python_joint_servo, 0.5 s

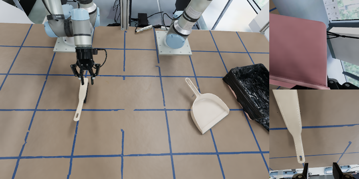R joints 99 -89 144 -191 -93 -172, 474 -181 166, 71 5 -70, 0 100 7, 45. L joints -20 -102 -72 -53 80 -86, 419 998 507, 37 58 -73, 34 64 69, 4. Camera 874 2 792, -50 7 -86, 3 100 6
right.servo_j([1.721, -1.556, 2.506, -3.330, -1.625, -3.000])
right.gripper.move(0.045)
left.servo_j([-0.353, -1.780, -1.250, -0.925, 1.402, -1.494])
left.gripper.move(0.004)

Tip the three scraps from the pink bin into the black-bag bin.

left.servo_j([-0.602, -1.626, -1.665, -0.327, 1.707, -1.292])
left.gripper.move(0.000)
